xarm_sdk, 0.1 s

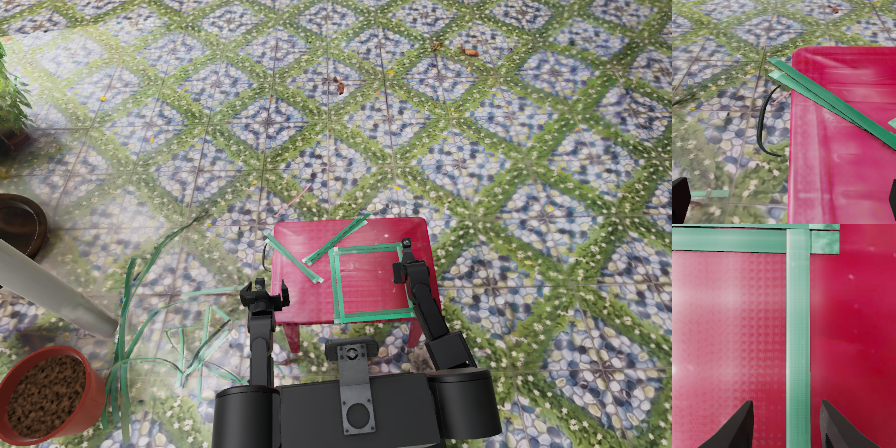R 466 -228 41, 47 0 -88, 1 -100 0, 33. L 445 225 82, 93 -2 -37, -3 -100 -1, 99. Camera -86 28 1245, 53 -3 -85, -9 -100 -2
right.set_servo_cartesian([465.7, -227.6, 41.2, 179.7, -28.2, 0.8])
right.set_gripper_position(282)
left.set_servo_cartesian([445.5, 225.4, 81.6, -177.8, -68.2, -3.5])
left.set_gripper_position(842)

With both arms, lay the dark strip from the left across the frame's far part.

right.set_servo_cartesian([466.4, -229.2, 43.0, 179.5, -28.7, 1.0])
right.set_gripper_position(293)
left.set_servo_cartesian([445.6, 227.6, 80.6, -177.8, -68.2, -3.5])
